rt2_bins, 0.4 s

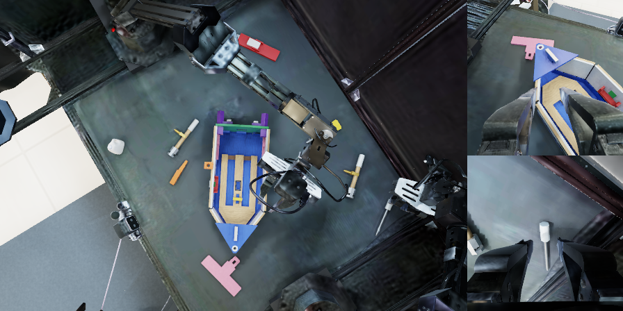R 353 -339 48, -14 -8 -99, 51 -86 0, 30. L 36 -137 169, -79 -32 -52, -39 92 3, 24. Camera -4 -55 863, 5 8 -100, 85 -52 0

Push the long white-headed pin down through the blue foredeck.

0 127 128 115 129 127 140 137 128 128 128 128 128 128 160
